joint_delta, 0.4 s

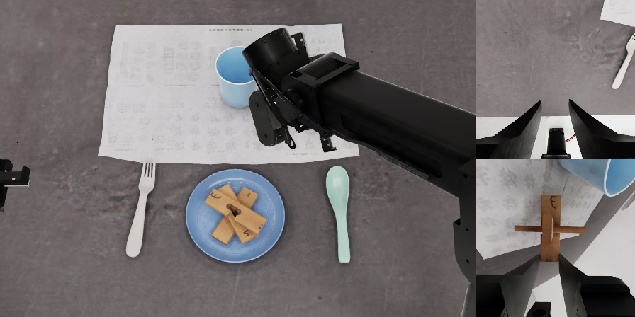R joints 33 112 80 -32 39 -76, 434 -155 84, 61 -35 -71, 79 27 55, 27. L joints 0 80 67 -78 0 0, 224 306 128, 0 0 -100, 0 -100 0, 40. Camera -7 -15 712, 45 -1 -89, -1 -100 1

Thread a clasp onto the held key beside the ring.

R500504497505501501473 L499498503497498500501
